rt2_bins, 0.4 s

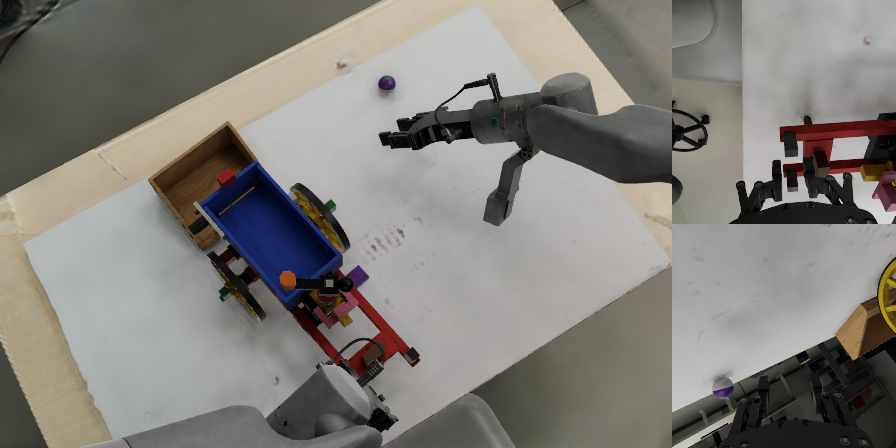R 534 -247 67, 56 51 -66, -27 86 44, 39. L 245 -13 126, 4 -27 -96, 99 17 -1, 21. Camera 189 64 1038, 27 -16 -95, -51 -86 0

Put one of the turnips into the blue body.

0 163 105 125 78 131 150 110 128 128 128 128 128 128 182
